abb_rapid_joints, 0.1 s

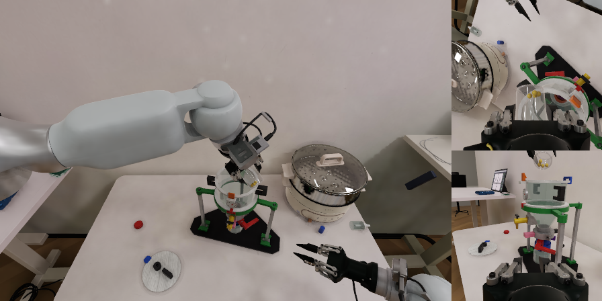R joints -59 7 -17 101 58 30 -32, 394 -214 200, 48 84 -26, 87 -50 0, 28. L joints -38 -67 59 -94 -2 11 71, 522 -71 379, 31 -30 -90, -43 80 -41, 49. Camera 100 -9 833, 76 2 -65, 2 -100 -1
T_ROB_R: MoveAbsJ [-59.3,7.3,-17.3,101.0,58.5,29.9,-31.7], vmax, fine, tool0;
T_ROB_R: g_MoveTo 28.2;
T_ROB_L: MoveAbsJ [-37.9,-66.8,59.3,-93.8,-2.0,10.9,70.7], vmax, fine, tool0;
T_ROB_L: g_MoveTo 48.9;

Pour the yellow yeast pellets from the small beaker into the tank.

T_ROB_R: g_MoveTo 29.3;
T_ROB_L: MoveAbsJ [-35.5,-63.8,58.1,-90.0,-9.4,5.4,67.8], vmax, fine, tool0;
T_ROB_L: g_MoveTo 6.8;
